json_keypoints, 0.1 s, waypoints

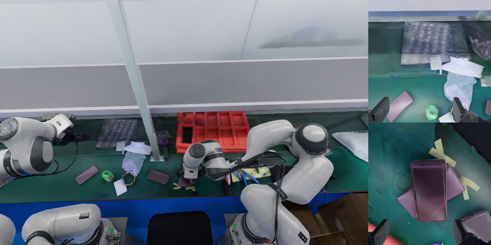R 310 -76 101, 18 14 -97, -65 76 -2, 89. L 352 434 396, 47 -2 -88, -3 -100 1, 89. Camera -126 -64 1104, 62 -1 -78, -3 -100 -1
{"right": {"points": [287.5, -91.9, 217.7, 344.8, -117.1, 101.7, 274.3, -34.1, 100.0]}, "left": {"points": [294.9, 436.4, 501.2, 350.4, 379.7, 396.1, 353.3, 488.2, 395.1]}}

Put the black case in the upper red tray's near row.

{"right": {"points": [276.7, -89.9, 216.5, 332.1, -111.8, 99.0, 257.2, -32.8, 99.3]}, "left": {"points": [294.9, 436.4, 501.2, 350.4, 379.7, 396.1, 353.3, 488.2, 395.2]}}
